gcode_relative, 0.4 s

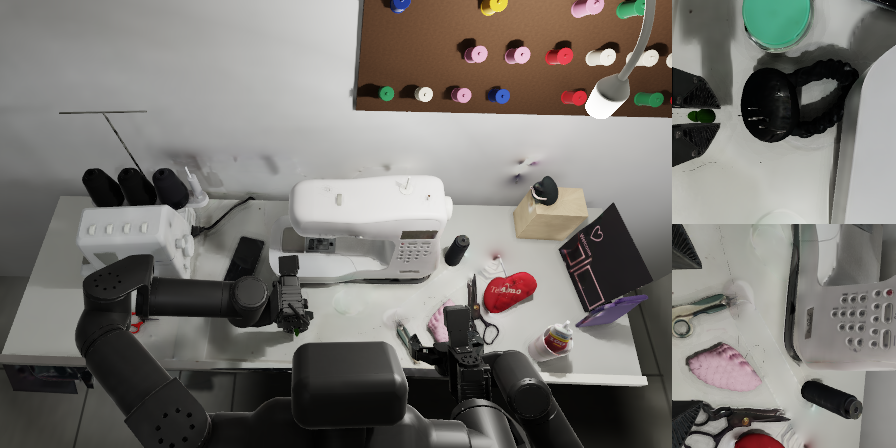R 266 -230 166, 57 6 -82, 14 -99 3, 108. L 291 114 48, 0 0 -100, 16 -99 0, 15. Camera -15 13 1243, 46 1 -89, 5 -100 1

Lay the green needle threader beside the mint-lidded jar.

T2 G91 G1 X-5.7 Y43.5 Z-0.8 A-0.1 B0.1 C-2.5 S0.0
